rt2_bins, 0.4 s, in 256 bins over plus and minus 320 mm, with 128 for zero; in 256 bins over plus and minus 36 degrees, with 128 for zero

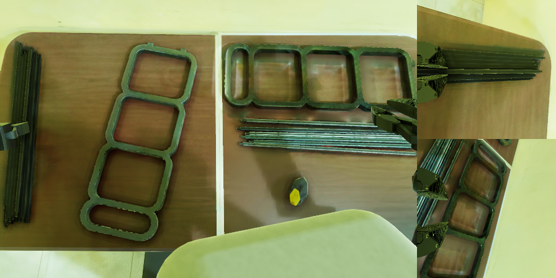R 450 -309 181, 64 31 -71, 43 -90 -1, 36. L 403 553 27, 50 7 -86, 14 -99 0, 9. Camera 152 49 846, 29 2 -96, 7 -100 0

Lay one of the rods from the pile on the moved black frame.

0 128 128 128 128 128 128 155 128 128 131 128 128 128 255
